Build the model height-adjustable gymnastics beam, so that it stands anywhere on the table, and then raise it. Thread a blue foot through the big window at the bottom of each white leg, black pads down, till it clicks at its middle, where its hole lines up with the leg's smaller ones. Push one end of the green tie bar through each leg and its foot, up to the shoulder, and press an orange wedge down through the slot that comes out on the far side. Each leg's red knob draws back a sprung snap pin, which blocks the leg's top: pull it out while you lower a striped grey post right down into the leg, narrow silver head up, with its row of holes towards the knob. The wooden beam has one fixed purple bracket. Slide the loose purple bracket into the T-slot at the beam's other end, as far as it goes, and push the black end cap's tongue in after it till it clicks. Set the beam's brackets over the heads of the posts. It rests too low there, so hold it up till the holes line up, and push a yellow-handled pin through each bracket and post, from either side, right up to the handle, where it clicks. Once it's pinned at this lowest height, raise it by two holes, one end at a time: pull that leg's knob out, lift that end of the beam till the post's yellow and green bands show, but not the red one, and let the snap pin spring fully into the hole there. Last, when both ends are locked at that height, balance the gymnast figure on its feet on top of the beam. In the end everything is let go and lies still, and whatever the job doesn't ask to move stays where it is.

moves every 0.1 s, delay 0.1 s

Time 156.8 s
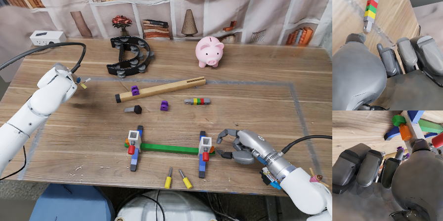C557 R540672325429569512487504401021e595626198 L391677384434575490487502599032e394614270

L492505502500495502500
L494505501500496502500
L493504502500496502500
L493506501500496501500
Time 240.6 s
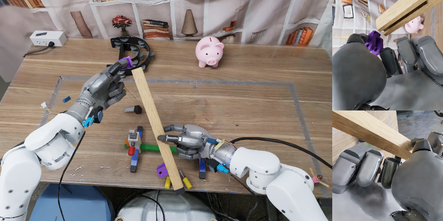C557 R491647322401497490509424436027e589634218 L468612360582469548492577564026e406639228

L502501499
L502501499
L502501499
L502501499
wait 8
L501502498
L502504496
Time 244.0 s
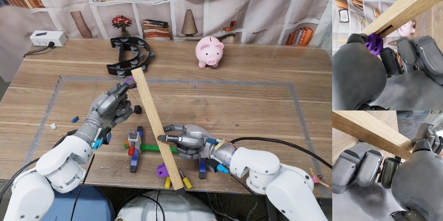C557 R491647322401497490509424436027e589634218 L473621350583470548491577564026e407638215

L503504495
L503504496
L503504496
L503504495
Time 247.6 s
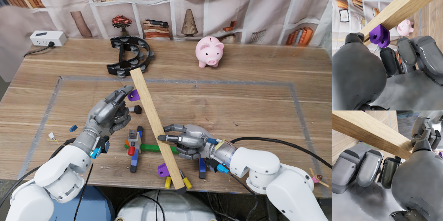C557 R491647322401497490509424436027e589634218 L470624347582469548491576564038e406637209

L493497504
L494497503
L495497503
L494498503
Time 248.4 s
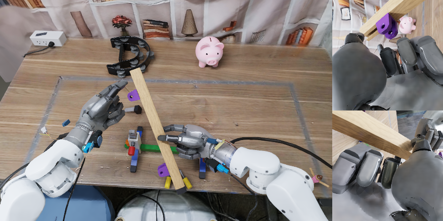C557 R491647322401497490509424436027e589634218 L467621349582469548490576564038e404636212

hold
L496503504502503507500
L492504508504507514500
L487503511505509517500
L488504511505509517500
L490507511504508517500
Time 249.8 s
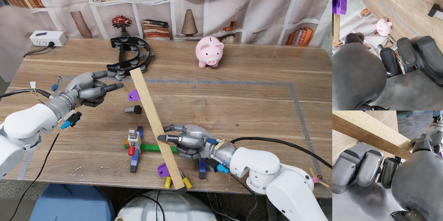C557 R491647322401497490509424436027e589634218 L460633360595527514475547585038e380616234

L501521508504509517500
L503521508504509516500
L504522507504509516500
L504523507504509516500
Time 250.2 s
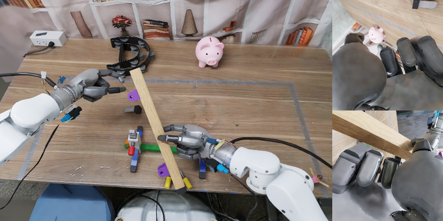C557 R491647322401497490509424436027e589634218 L460641364587548505476534591038e378611243

L504523507504510516500
L505523507504510516500
L505524507504509516500
L506525506503509516500
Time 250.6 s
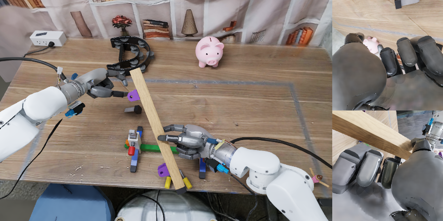C557 R491647322401497490509424436027e589634218 L461651367573568498482522596038e379609250

L507525505503510516500
L507524505504510516500
L506525504504509516500
L507526503503509516500
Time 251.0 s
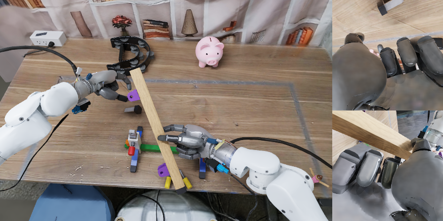C557 R491647322401497490509424436027e589634218 L462660370554584496491511599038e382609258

L507526503503510516500
L507523503504509515500
L505520502503508513500
L506517500502507510500
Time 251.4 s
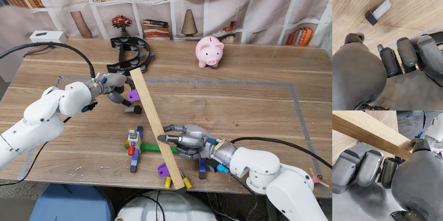C557 R491647322401497490509424436027e589634218 L464670372532595496501503600038e385609263

L504513501501505508500
L503511500501504506500
L503509500501503505500
L503509500501503505500
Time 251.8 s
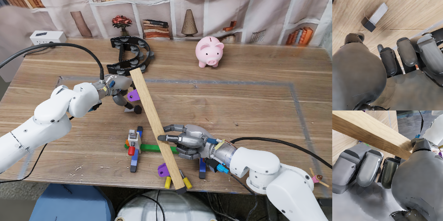C557 R491647322401497490509424436027e589634218 L464675372521598498508501600038e388610266

L503509500501503505500
L503509500501503505500
L503507499500503504500
L503504498500502502500
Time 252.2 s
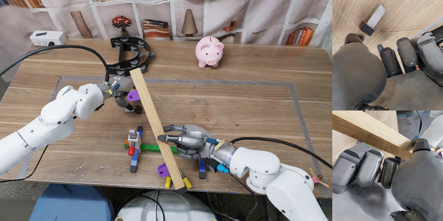C557 R491647322401497490509424436027e589634218 L465678373514599499511499599038e389610268

L501502499
L502502499
L502501499
L502501499
L501501499
hold
L503514499
L506528498
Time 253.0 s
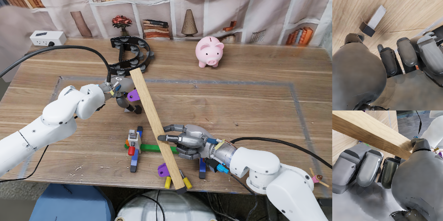C557 R491647322401497490509424436027e589634218 L465679373513599500512499599038e390610268

L505530495
L502522495
L500513499
L501511499
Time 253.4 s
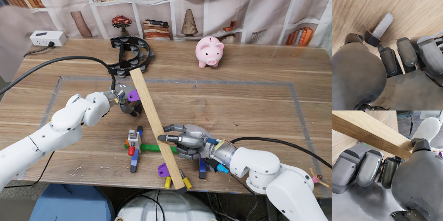C557 R491647322401497490509424436027e589634218 L467688372513599499512499599038e392614268

L501507499500501500491
L500503499500501500491
hold
hold
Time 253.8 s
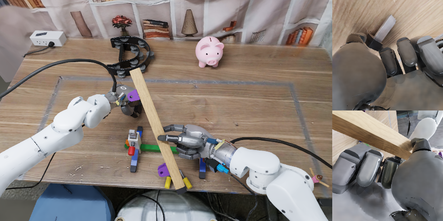C557 R491647322401497490509424436027e589634218 L467690372513599499513499599032e393614268

hold
hold
L499500500500500500470
L499500500500500500470
L500500500500500500477
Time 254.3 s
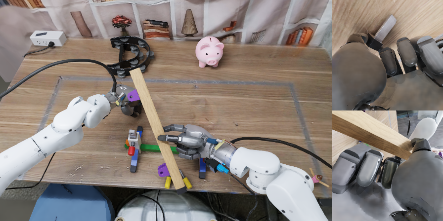C557 R491647322401497490509424436027e589634218 L467690372513599499513499599026e393614268

L500500500500500500477
L500500500500500500477
L500498500
L500496500
L500481500
L501467501
L501468504
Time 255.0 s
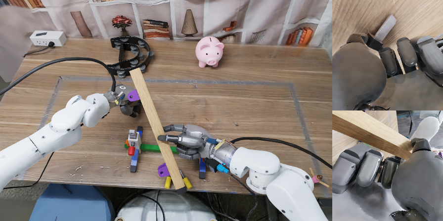C557 R491647322401497490509424436027e589634218 L467687371513599498513500599026e392613268

L502477503
L501489501
L501495501
L500497501
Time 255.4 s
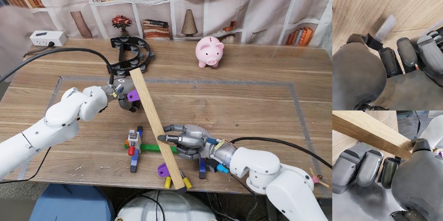C557 R491647322401497490509424436027e589634218 L467679372513599499514499599026e390611268

L500498501
L500498501
L500498501
L500498501
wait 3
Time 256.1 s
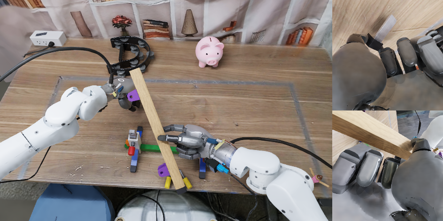C557 R491647322401497490509424436027e589634218 L467679372513599499513499599026e390611268

hold
L500488501496497494490
L500476501491494487490
L497468506491493485490
L496468507492493485490
L495469507491493486490
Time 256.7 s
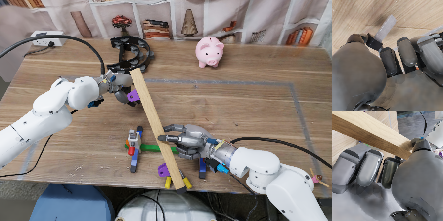C557 R491647322401497490509424436027e589634218 L468670372531594488507510599026e389609269

L495469507491493486490
R515488486500501497490 L495468509491493485490
R530475472499503494490 L495468509491493485490
R531478472499507489490 L495469509491493485490
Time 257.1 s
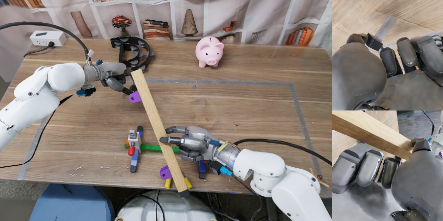C557 R494644318400499490507423437027e590633215 L467657374552583478501525597026e388607269

R525486478500510485490 L496469509491493485490
R503502494499509487490 L496472509492493486490
R486514510499507489490 L496475508492494487490
R480515512499504492490e490510528 L497482505494495490490
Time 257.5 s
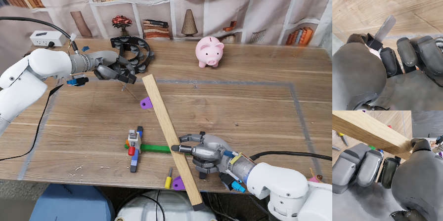C557 R501643313402517503484422440027e589633210 L466645376570567473499538592026e388606271

R477515512500502495490e499503527 L497481506494495490490
R478521517500502496490 L498478505492494487490
R483516511 L498484504494496491490
R491506502 L497483504494495491490
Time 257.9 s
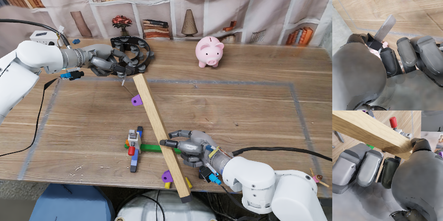C557 R493649319403524507476423441027e586636220 L465637378581552472499548588026e389606272

R499502501e512492508 L499479504491494486490
R501501502e516490508 L498477504491493484490
R502502502 L498479503490493485490
L498481502490493485490
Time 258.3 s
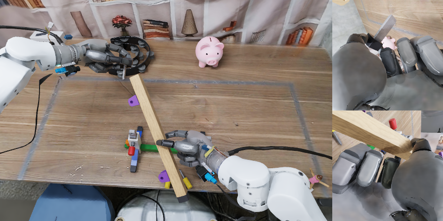C557 R492649319403524507477423441027e589635222 L465628379591532474503559581026e390607272

L499481502490493485490
Re510493506 L500485500490493485490
Re512491507 L501486498491493485490
R501501502 L500493498495496491490
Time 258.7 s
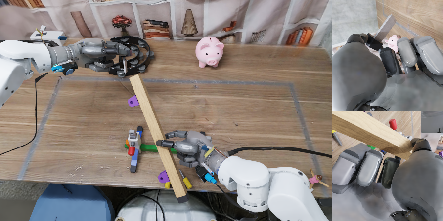C557 R492650319403524507477422441027e590634223 L465620379598507480509570571026e391609271

L501495497495496492490
L502494497493495489490
L502496496494496490490
Re509493505 L501498496494496492490
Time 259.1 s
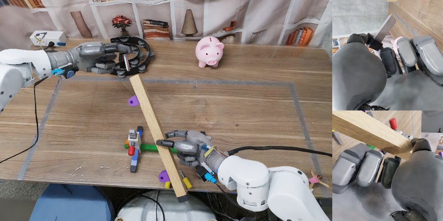C557 R492650320403524507476422441027e591633224 L466617378599492486515574565026e392613268

Re509493505 L502497495494496492490
L503498494495496491490
L502499495496497493490
L502501496496498495490
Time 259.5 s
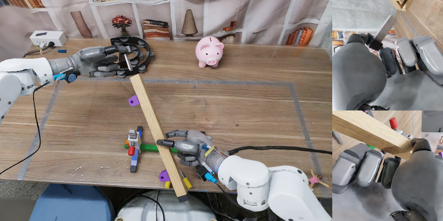C557 R492650320403524507476423441027e593631224 L467615376598480492521577560026e394617265

L501500497497498496490
L501501498
L500502500
hold
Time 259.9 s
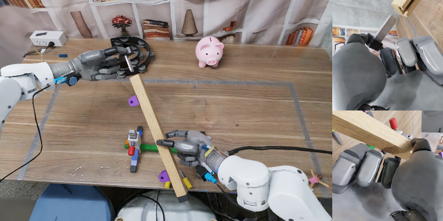C557 R492650320403524507476423441027e593631225 L467615375597475495523578558026e395620263

hold
L500503498500499500490
L500505497499498501490
L500506495
L500505495499499501490
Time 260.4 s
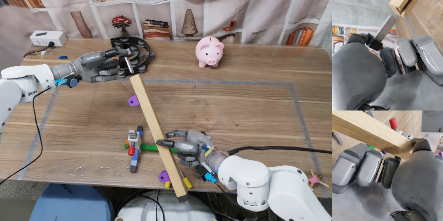C557 R492650320403524507476423441027e593631225 L467616374597476496522579558026e395620262

L500503497
hold
hold
hold
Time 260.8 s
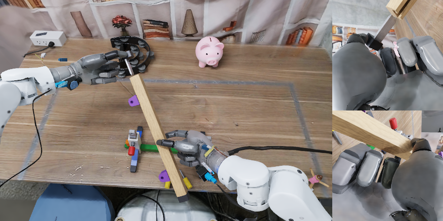C557 R492650320403524507476423441027e593631225 L467617373597477497520579557026e395621261

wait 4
L500500499500500501490
L501501497
L502503495
L502504495
L502504495
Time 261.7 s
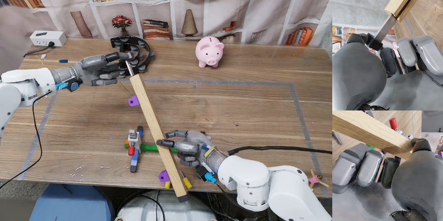C557 R492650320403524507476423441027e593631225 L468618372597478497520580557026e395622260

L502503495
L502503495
L504503494
L505504493
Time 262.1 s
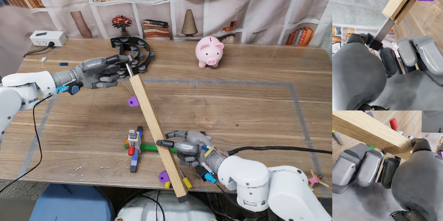C557 R492650319403524507476422442027e593631225 L468619370598478498519579558026e394623258

L506505492
L507506490
R501498502 L500500500500500500490
R501498503 L500500500
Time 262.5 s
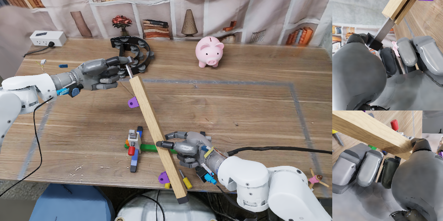C557 R491650319403525506477422442027e593631225 L467619370598478499518579559026e394624256

R501498503
L501502498
L501502498
L502502499
L502503499500501499490
L502503499501502498490
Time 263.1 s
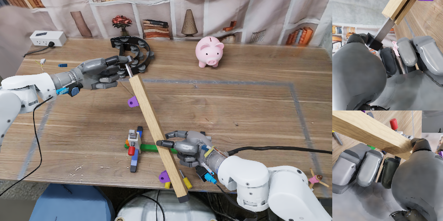C557 R492650319403524507476422441027e594631225 L467619370598478499518579559026e394623256

L502504500501502498490
R499501498 L501504499
R499501498 L502505497
R499500498 L502505496
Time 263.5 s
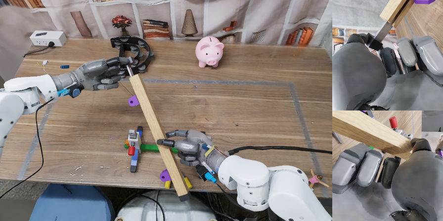C557 R492650320403525507476423441027e593631225 L468620369597476497521578559026e395624256

R499500498 L502504496
R499500498 L502504495
L502504496
L503504495
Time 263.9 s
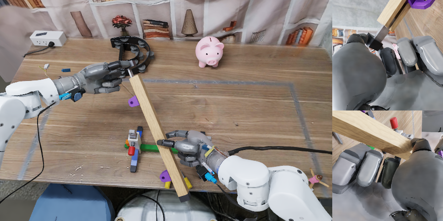C557 R492650320403525507476423442027e593631225 L469621367597476497521578559026e395625254

L504505494
L504505494
L505505493
R500498501 L507506491
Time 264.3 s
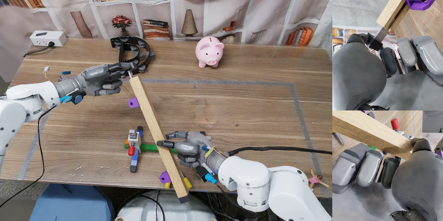C557 R492651319403525506476422442027e594631224 L469622366597476498520577560026e395626252

R500497502 L507507491
R500496503 L508508490
R500495505 L500500500500500500490
R501495506 L500500500
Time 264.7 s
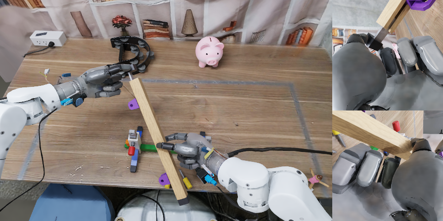C557 R492651318403525505476422442026e594631224 L469622365597476498520577561026e395627251

R501495506
R501496505 L501502499
R501496504 L501503498
R501497504 L501503498
R501497504 L502503499
R501497504 L502503499499501499490
R501497504 L502503499
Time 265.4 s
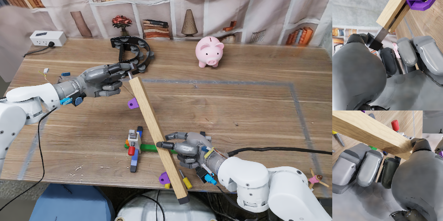C557 R492651318403525506476422442026e594631224 L469622365597476499520577561026e395626251

R501497503 L503503499498501499490
R500497503 L505504496
R500498502 L506507493
L505507493
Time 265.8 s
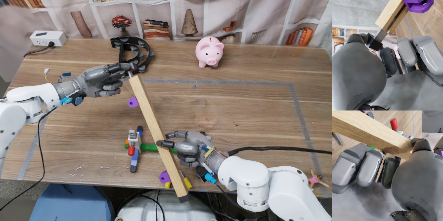C557 R492650320403524507476423441026e594631224 L470622365597475498521577560026e395627251

R500502497 L503506495
R499502497 L503506495
R499502497 L503506495
R499502498 L502505495
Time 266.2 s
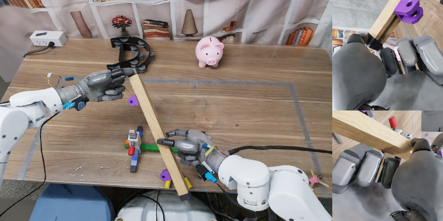C557 R492650320403524508476423441026e593631225 L471624362597475498522578559026e395628249

R499501498 L502505495
L503505494
L505506493
L506506492
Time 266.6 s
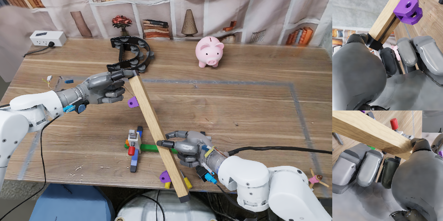C557 R492650319403525507476422442026e594631225 L471625361597475499521577560026e395628247

R500499502 L507506491
R501498503 L507507490
R501497504 L500500500500500500490
R502496505 L500500500
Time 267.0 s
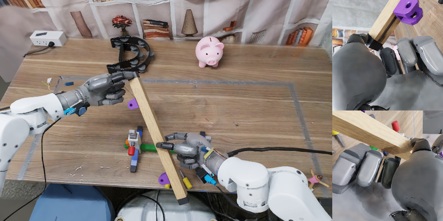C557 R491651318403525505477422442026e594631224 L471625360597475499520577561026e395629245

R502496506
R502497505 L501502499
R502498504 L501502499
R501498504 L501502499
R501498503 L501502498
R501498503 L502503498
R501499503 L502503498
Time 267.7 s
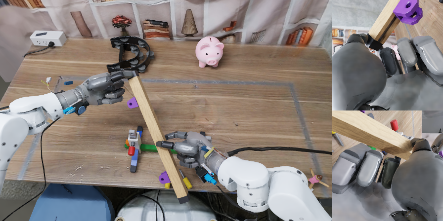C557 R491650319403524506477422442026e594631224 L471624361597475500520577561026e395629245

R501499502 L502503498
R501499502 L501502500
R501499502 L501501501
R501499502 L501501501500501500518
L501502500500500500518
L501503499499500500515
R499504497
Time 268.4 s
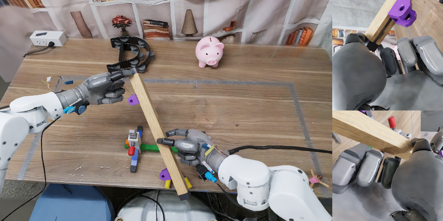C557 R492649320403524508476423441026e593631225 L471625361597475499520577561037e395629246

R499504496
R499503497 L499499502
R500502498
R500502498 L498499502
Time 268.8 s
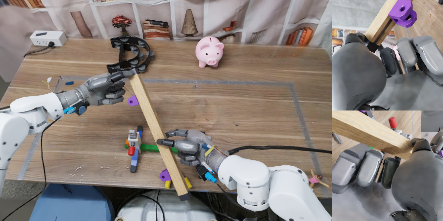C557 R492649320403524507476423441026e593631225 L471625361597475499520577560038e395629246

R500502499 L497499502
L492497505
L488496508
L487496509
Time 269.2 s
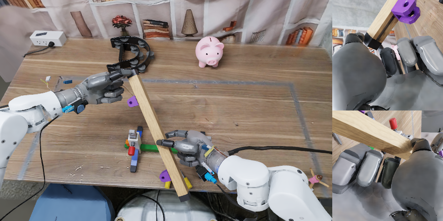C557 R492650320403524507476423441026e593631225 L469624362597475499521577560038e395628247

L489497508
L491497506
L493497505
L494498504
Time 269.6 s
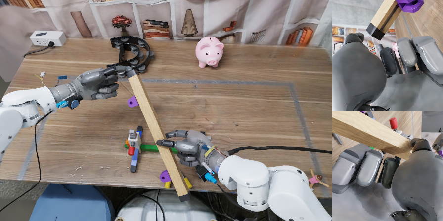C557 R492650320403524507476423441026e593631225 L466623365597475499520577560038e394626249

L494498504
L493499504
L495499503
L498500502
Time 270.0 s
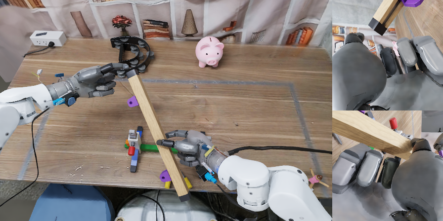C557 R492650320403524507476423441026e594631224 L464622366597475500520577560038e393625250

hold
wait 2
R509496492504497498490 L485499502
R518491484507494496490 L470497505
R522487480509493496490 L461497508
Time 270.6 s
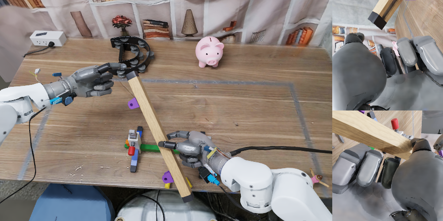C557 R494649317404526505477425438026e597628223 L460622367597475499521577560038e392624251

R513490489507496498490 L475497506
R509493492506496498490 L475499502
R510492491508493496490 L469499498
R512491490509492495490 L460501499
